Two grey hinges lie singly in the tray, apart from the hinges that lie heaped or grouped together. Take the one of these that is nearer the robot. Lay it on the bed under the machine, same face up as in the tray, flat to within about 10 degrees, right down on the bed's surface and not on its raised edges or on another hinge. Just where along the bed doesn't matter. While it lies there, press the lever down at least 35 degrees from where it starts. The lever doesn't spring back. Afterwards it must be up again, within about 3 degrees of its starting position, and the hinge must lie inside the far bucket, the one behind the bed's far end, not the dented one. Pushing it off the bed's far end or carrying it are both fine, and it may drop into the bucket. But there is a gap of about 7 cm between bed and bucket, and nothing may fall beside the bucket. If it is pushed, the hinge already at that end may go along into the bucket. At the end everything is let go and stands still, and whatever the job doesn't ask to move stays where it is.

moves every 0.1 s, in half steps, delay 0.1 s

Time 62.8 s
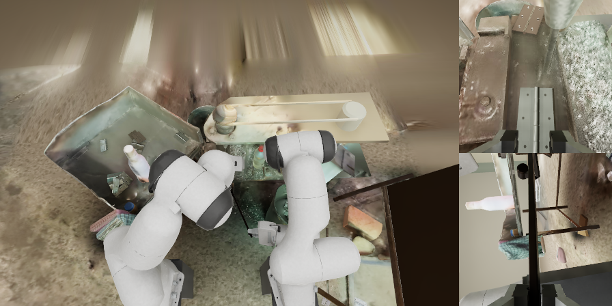C560 R519788318401514511512598484009e554668351 L491772391500590543600500499025e477643308

R497412562466512492500
R497422558472512493500
R497422568470512493500
R496422574466514490500
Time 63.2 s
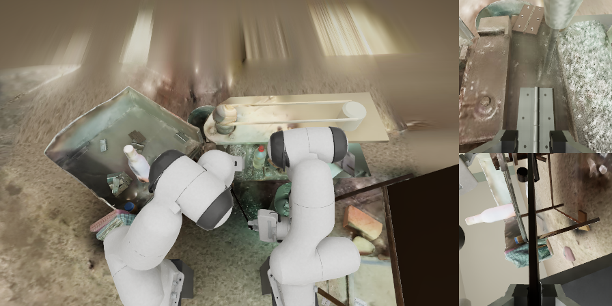C560 R519778324402517511512594467009e555653343 L491772391500590543600500499025e477643308

R497436564470512491500
R499436572469512488500
R498438578467514488500
R499448570472512491500
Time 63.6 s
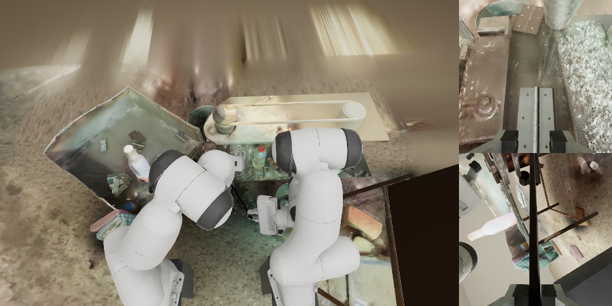C560 R519770332403521510514587452009e555641333 L491772391500590543600500499025e477643308

R498450576468512490500
R498452580467512488500
R499466562474508491500
R497470562474506491500
